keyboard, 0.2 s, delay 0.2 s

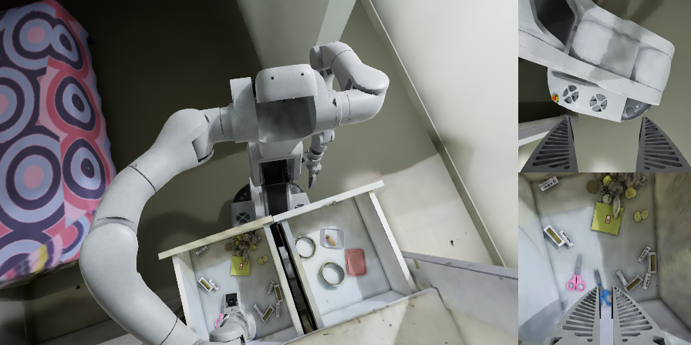R -59 913 -285, 2 99 -12, 99 0 15, 20. L 249 1323 273, -9 92 -39, -43 31 84, 119. Base. Camera 1055, 0 97 23, 100 0 0

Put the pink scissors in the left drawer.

R> a24 f12 s16 e2
